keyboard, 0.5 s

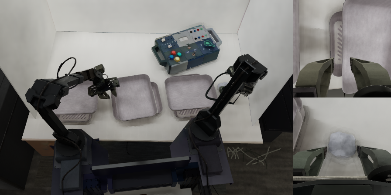R 431 1196 755, -19 84 52, 94 1 33, 69. L -172 1112 657, 31 95 5, 93 -32 18, 30. Camera 1233, 0 86 50, 100 0 0

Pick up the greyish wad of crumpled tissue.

R> f13 w1
